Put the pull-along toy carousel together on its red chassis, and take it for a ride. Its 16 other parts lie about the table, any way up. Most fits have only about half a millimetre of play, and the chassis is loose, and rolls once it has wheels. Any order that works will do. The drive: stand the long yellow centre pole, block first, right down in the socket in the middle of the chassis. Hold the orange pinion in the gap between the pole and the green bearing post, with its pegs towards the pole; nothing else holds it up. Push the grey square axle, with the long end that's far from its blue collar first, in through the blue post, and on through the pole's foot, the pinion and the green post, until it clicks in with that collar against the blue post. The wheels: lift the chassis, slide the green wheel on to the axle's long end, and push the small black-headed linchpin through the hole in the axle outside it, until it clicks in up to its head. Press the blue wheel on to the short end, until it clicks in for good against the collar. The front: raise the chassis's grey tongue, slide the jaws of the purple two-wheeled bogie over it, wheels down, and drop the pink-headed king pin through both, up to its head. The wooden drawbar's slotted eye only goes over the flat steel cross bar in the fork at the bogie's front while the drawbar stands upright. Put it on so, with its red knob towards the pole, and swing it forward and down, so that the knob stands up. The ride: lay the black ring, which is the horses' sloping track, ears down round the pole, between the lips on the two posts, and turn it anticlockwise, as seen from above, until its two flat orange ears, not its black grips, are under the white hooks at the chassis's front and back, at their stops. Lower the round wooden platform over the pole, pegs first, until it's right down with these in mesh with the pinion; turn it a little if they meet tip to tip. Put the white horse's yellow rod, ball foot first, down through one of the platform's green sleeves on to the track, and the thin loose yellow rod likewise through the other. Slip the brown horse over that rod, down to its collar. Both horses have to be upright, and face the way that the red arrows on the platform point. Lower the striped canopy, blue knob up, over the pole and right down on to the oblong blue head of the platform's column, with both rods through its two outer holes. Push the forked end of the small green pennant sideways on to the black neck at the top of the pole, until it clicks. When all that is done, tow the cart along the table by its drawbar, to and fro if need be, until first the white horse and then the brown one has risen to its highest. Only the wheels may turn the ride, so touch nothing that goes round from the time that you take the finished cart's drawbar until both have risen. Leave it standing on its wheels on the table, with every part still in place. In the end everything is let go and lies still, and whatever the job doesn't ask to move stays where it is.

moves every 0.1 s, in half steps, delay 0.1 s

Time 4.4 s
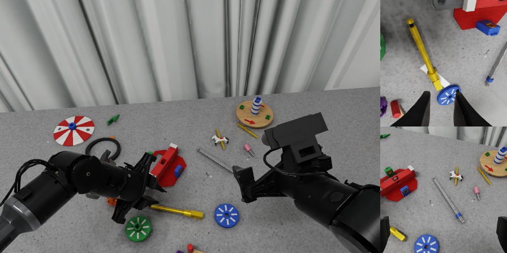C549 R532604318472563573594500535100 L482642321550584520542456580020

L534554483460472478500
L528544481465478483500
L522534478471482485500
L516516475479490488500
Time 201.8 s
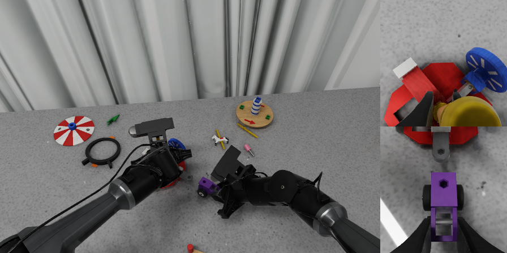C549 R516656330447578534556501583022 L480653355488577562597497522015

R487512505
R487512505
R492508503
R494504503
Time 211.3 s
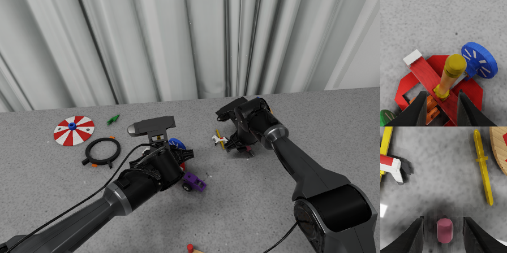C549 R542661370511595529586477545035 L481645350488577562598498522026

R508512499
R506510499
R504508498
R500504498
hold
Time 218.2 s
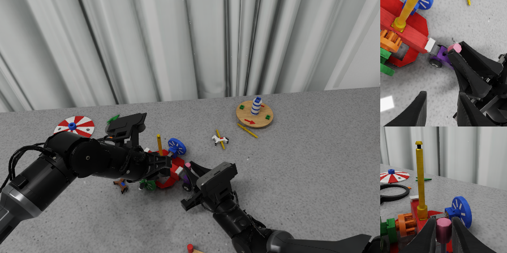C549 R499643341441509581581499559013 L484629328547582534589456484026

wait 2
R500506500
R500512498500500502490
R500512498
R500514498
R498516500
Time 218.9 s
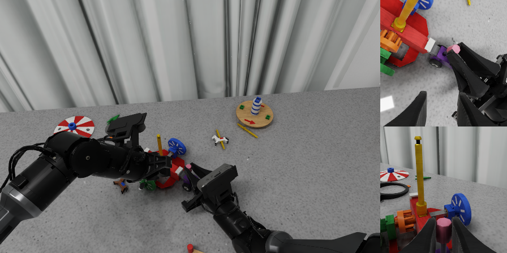C549 R499644341442508581581499559013 L484629328547582534589456484026

R498516500
R500522498
R500528498
R500528498
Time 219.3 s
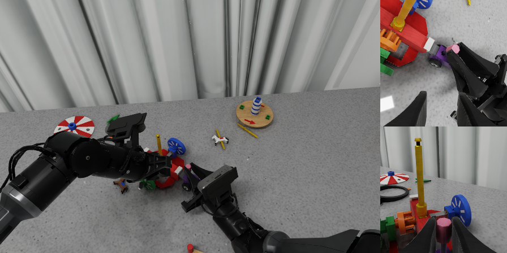C549 R499645341442505581581499559013 L484629328547582534589456484026

R500532498494500495490
R500530498
R500528498
R502514498
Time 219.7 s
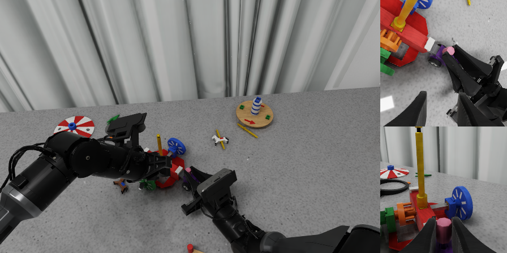C549 R499649341442508581581499559013 L484629328547582534589456484026

R500506500
R500506500
R500506500
R500506500
R500504500
R500504500
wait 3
R500502500498500500514
R500502500498500500512
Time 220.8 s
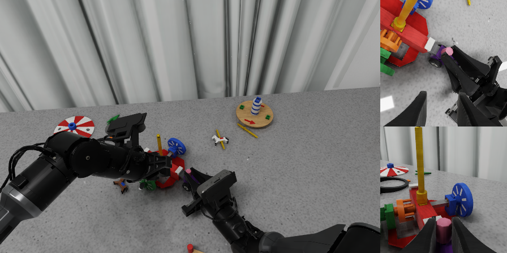C549 R499649341442508581581499559015 L484629328547582534589456484026

R500502500498500500508
hold
hold
hold
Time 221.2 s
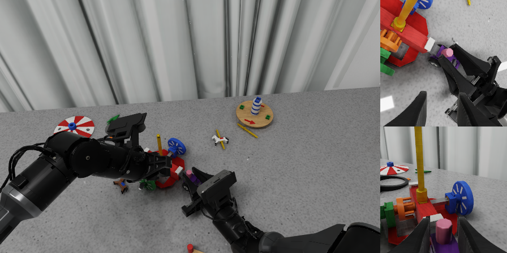C549 R499650341442509581581499559024 L484629328547582534589456484026

R511464485
R521430470
R533450431491492491500
R538490399480486478500
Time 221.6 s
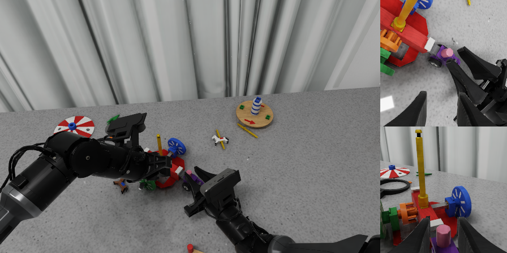C549 R501644338441510580581501559024 L484629328547582534589456484026

R521524400469480467509
R500532416464476460509
R486526432464474458505
R481516440466474457500
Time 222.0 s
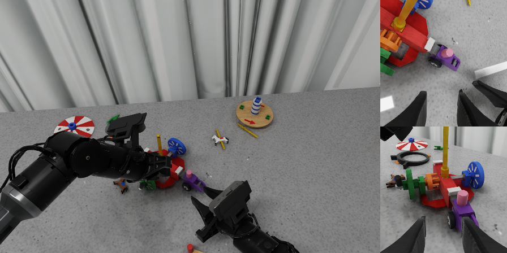C549 R505646322436533570574500567033 L484629328547582534589456484026

R485502442470472455500
R489496443472472453500
R502494440470472453500
R512492437471472449500
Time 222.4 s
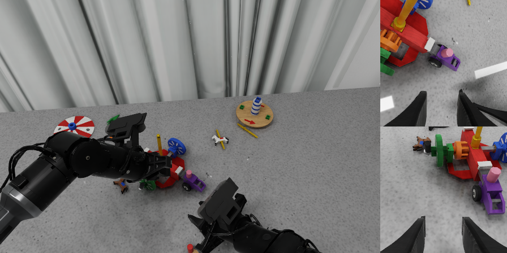C549 R503646312438559552563498578033 L484629328547582534589456484026

R522494434469472447500
R532498433467472445500
R536512437469472445500
R538526441469474447500
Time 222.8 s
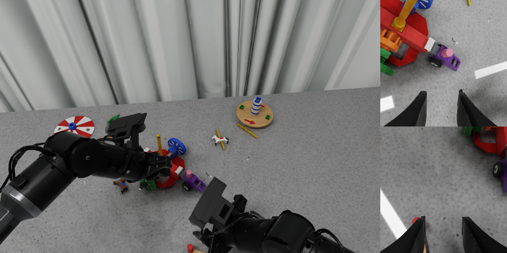C549 R506643302450580532550497586033 L484629328547582534589456484026

R528548454470478451500
R522564462472482457500
R515566471479486466500
R510562477482488472500
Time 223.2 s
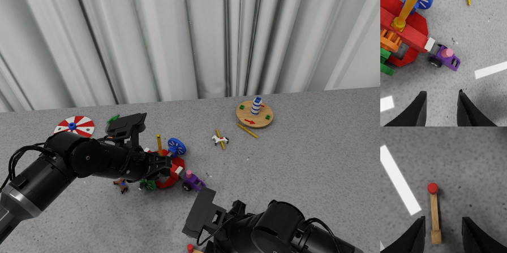C549 R510648295466593516540498592033 L484629328547582534589456484026

R510546483486492479500
R513536485488494483500
R513528485489496487500
R513524485491496487500
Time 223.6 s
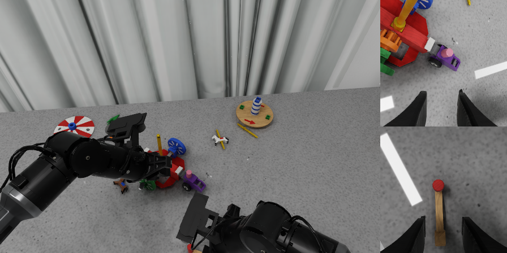C549 R509651295469594514538499593033 L484629328547582534589456484026

R513524485491496487500
R513524485491496487500
R513520487491498489500
R511514491493498491500
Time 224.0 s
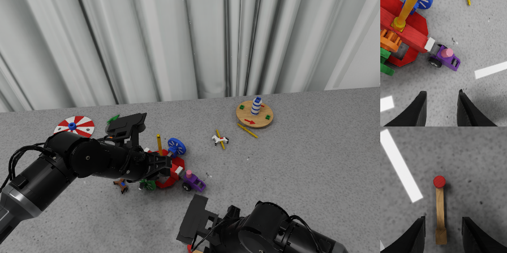C549 R510653294472595512537500593033 L484629328547582534589456484026

R507508495496498496500
R502502496
hold
hold
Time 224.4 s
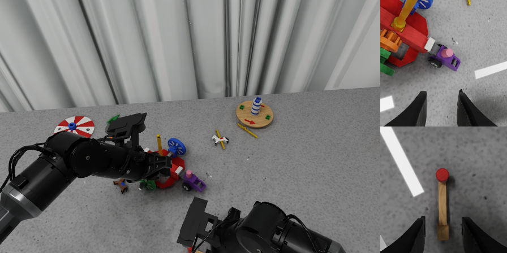C549 R511654293474596510536500593033 L484629328547582534589456484026

hold
hold
R496514502
R492530503
R487538505
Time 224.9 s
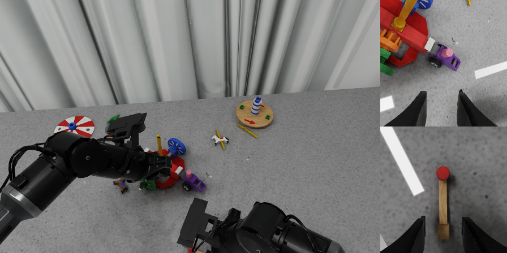C549 R511655293475596509536500593033 L484629328547582534589456484026

R483538506
R483530506
R485526507
R487518507
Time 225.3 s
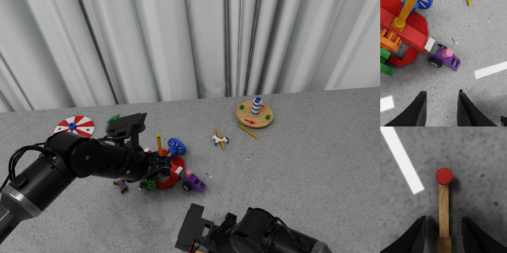C549 R510662293476597509536500593033 L484629328547582534589456484026

R489512507
R491504505
R494500503
R494498503
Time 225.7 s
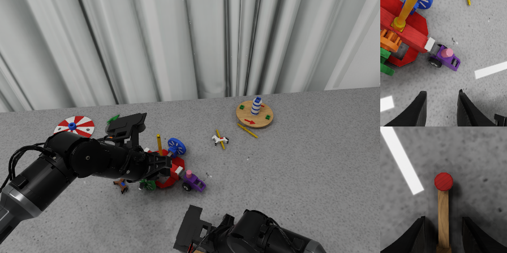C549 R509664294476597509536500593033 L484629328547582534589456484026

R496498504
R496498504
R496500502
hold
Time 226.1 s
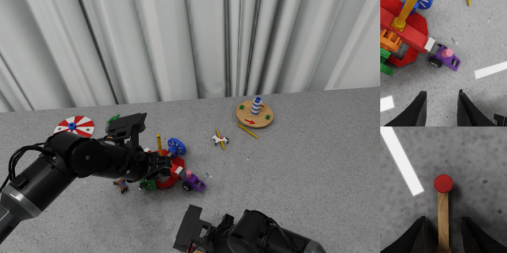C549 R509664294475596509536500593033 L484629328547582534589456484026

hold
R500498502500500500467
R500498500500500498467
R500498500500500498482
